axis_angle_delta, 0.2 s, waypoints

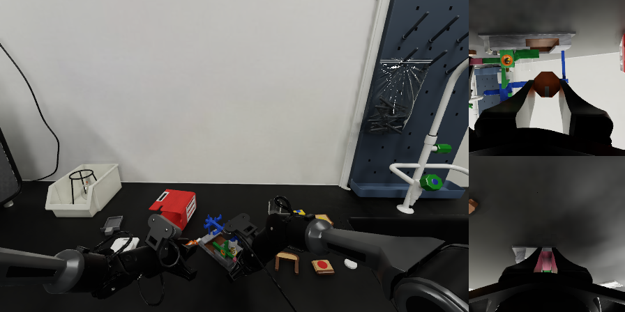R 427 -37 39, 36 35 -86, -71 71 0, 12. L 447 104 83, 75 -54 -38, 60 80 6, 26. Camera -1 -16 531, 92 0 -39, 0 -100 0

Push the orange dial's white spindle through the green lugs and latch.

right position: 0.0 0.0 0.0; rotation: 0.71 0.36 0.61 0.3; gripper: 0.0
left position: -1.0 -1.5 -2.0; rotation: -0.12 0.79 -0.60 2.4; gripper: 0.0
